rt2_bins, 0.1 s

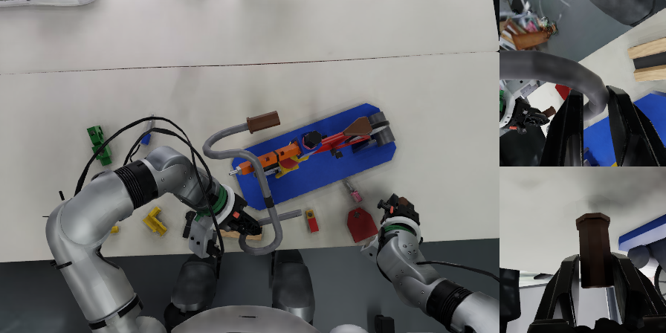R 236 -285 55, 59 -29 -75, 47 88 3, 21. L 177 -4 105, -38 -58 -72, 37 62 -70, 14. Camera 176 -7 862, 15 2 -99, 3 -100 -1

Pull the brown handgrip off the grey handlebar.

0 127 127 127 126 127 128 255 128 128 128 128 128 128 255
